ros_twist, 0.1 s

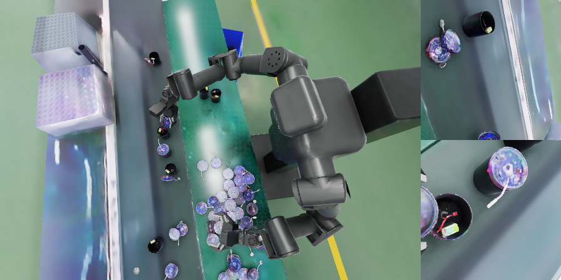R 527 -206 99, 31 39 -87, 77 -63 0, 60. L 358 331 172, 80 -21 -57, -26 -96 -2, 107. Camera 339 204 1071, -3 -28 -96, -99 12 0

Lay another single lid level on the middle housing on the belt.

right_twist: {linear: {x: -0.012, y: 0.006, z: 0.000}, angular: {x: 0.00, y: 0.00, z: 0.00}}
right_gripper: {position: 0.048}
left_twist: {linear: {x: 0.000, y: 0.000, z: 0.000}, angular: {x: 0.00, y: 0.00, z: 0.00}}
left_gripper: {position: 0.107}
